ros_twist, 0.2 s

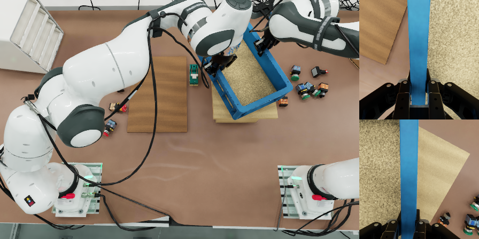R 499 -295 273, -3 2 -100, 43 -90 -3, 22. L 403 -99 273, -1 2 -100, 43 -90 -3, 22. Camera -44 33 1036, 31 2 -95, 0 -100 -2

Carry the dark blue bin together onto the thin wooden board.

right_twist: {linear: {x: 0.001, y: 0.000, z: -0.002}, angular: {x: 0.00, y: 0.00, z: 0.00}}
right_gripper: {position: 0.000}
left_twist: {linear: {x: 0.001, y: 0.000, z: -0.003}, angular: {x: 0.00, y: 0.00, z: 0.00}}
left_gripper: {position: 0.000}
